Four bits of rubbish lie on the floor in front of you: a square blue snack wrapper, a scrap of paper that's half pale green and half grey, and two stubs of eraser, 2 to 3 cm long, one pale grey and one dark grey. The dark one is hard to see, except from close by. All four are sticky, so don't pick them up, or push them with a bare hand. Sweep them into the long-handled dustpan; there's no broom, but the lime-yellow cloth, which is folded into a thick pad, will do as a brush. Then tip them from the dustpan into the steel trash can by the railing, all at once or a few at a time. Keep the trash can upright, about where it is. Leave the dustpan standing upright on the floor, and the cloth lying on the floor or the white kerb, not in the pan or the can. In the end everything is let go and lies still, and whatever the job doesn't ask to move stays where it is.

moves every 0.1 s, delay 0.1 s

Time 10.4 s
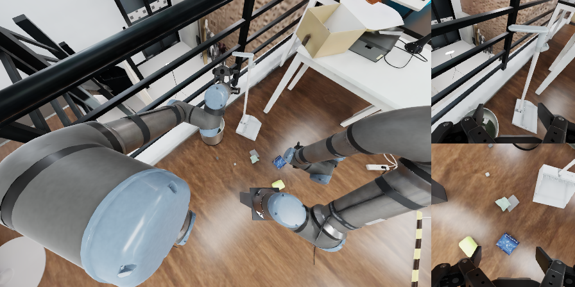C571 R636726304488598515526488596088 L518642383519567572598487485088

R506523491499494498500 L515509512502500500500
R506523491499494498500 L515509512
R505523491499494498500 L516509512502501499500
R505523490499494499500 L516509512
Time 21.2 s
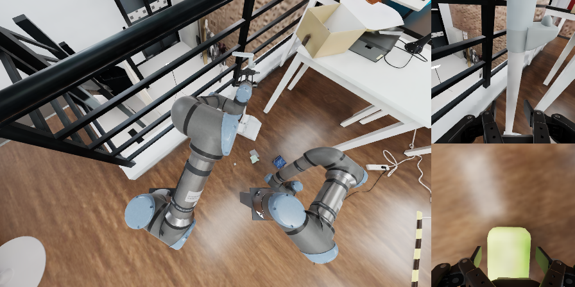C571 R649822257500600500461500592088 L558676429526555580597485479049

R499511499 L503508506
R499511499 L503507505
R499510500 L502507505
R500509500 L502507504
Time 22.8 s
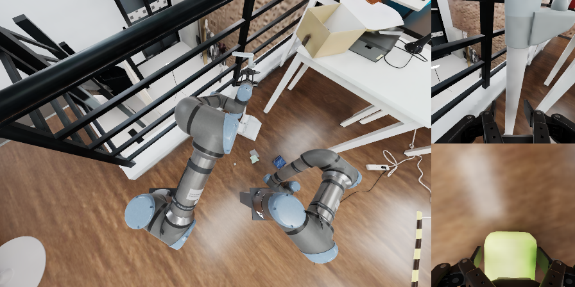C571 R649829257500600500461500592088 L560679433526555580597485479049

R499505500 L501505502
R499504499 L501505502
R499503500 L501504501
R500501500 L501504501
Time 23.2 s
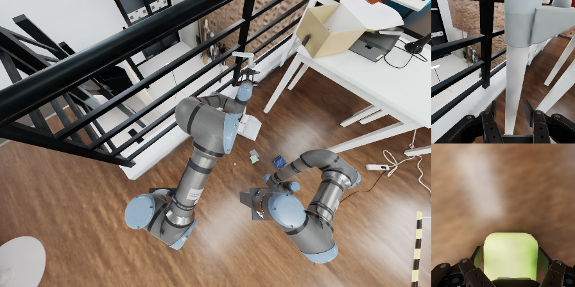C571 R649830257500600500461500592088 L560679433526555580597485479049

L501503500
L500503500
L500503500
L500502500
hold
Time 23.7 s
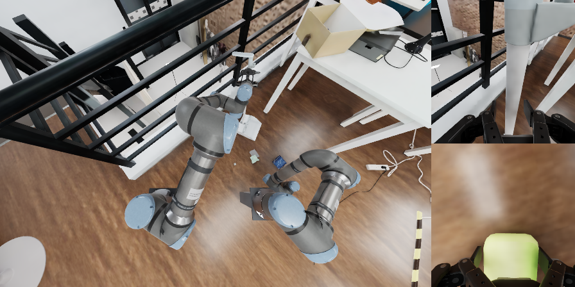C571 R649830257500600500461500592088 L560680433526555579597485479049

hold
hold
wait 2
R500500500501500500478 L500500500500499500460
R500500500500500500478 L500500500500499500460
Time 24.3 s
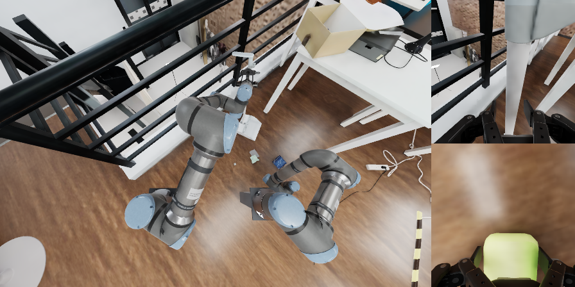C571 R649830257500600500461500592088 L560680433526555579597485479049

R500500500500500500478 L500500500500499500460
hold
R500500500500500500485 L501500499500500500468
R499501499500500500494 L501500500500500500480
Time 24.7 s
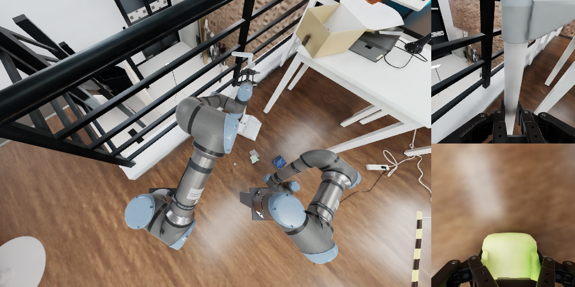C571 R649830257500600500461500592072 L560680434525555579597485479021

R499501499500500500494 L501500500500500500480
R499501499500500500494 L501500500500500500480
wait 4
R498495501 L499499500
R497489502500501501490
R496483503500502501490 L499498500
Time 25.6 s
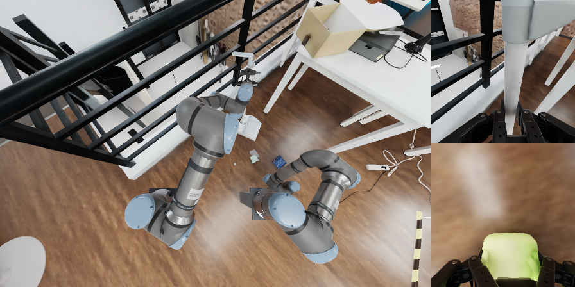C571 R649830257500600500461500592072 L561680434525555580597485479021

R497478506 L499497500
R498476507500503500490 L499496500
R498475507 L499495500
R498477506 L500495500
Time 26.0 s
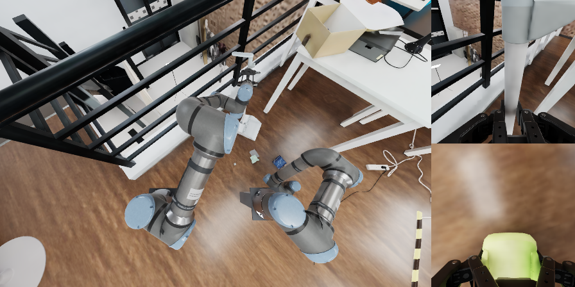C571 R647825257499600500463500593072 L561680433525555579597485479021

R497479509500506500490 L500493500
R495480511500510500490 L500491500
R493481514500514500490 L500490500
R493483514500514500490 L500490500501501500490
